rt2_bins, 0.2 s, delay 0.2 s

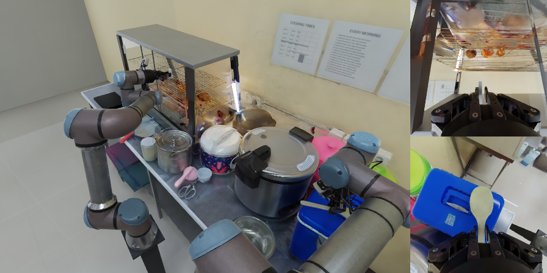R 586 -193 359, 1 -6 -100, -83 -56 3, 23. L 488 855 529, 97 12 -19, -13 99 0, 18. Camera -53 -297 1062, 45 64 -63, 82 -58 0

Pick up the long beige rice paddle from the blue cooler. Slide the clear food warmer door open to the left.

0 123 133 133 132 123 130 255 127 136 128 128 128 128 204
